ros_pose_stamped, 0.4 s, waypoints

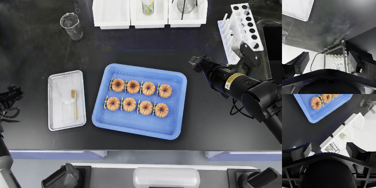R 298 -137 271, 64 31 -71, 32 72 61, 86. L 218 470 262, 56 45 -70, -62 78 0, 85. Camera 2 4 856, 36 7 -93, 2 -100 -7
right_pose: {position: {x: 0.2982, y: -0.1369, z: 0.2706}, orientation: {x: 0.266, y: 0.884, z: 0.262, w: 0.280}}
right_gripper: {position: 0.0855}
left_pose: {position: {x: 0.2175, y: 0.4702, z: 0.2616}, orientation: {x: -0.303, y: 0.871, z: 0.129, w: 0.366}}
left_gripper: {position: 0.0851}

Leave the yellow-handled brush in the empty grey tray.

finished: true
